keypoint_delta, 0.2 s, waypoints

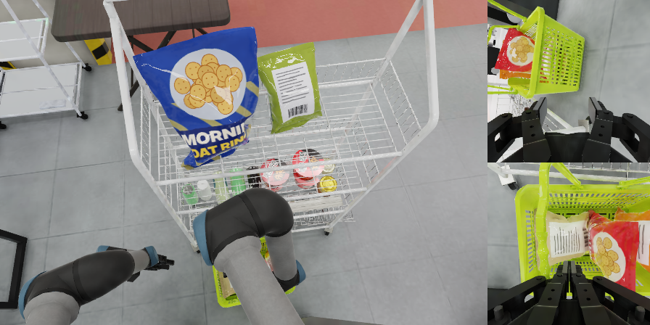R -12 1336 133, 0 100 5, 98 -1 20, 1. L -329 1452 176, 84 53 -7, -53 81 -23, 50. Camera 1651, 0 91 42, 100 -1 0

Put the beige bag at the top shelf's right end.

R485508497503500501494500499 L500500500502496501498504499
